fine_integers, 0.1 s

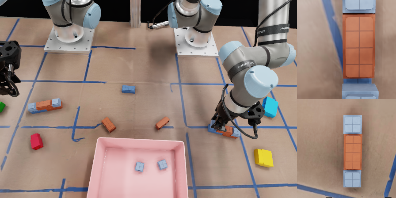R 468 -420 181, 0 0 -100, 97 24 0, 50. L 556 345 65, 0 0 -100, 96 -27 0, 31. Camera 812 19 714, -49 6 -87, 2 100 6
46766,-41992,18065,-19361,-24724,32,4967,55603,34507,6481,-25043,-18948,-102,3124

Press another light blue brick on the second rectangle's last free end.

46752,-41984,18059,-19389,-24706,25,4964,55597,34626,5563,-25012,-18962,-47,3
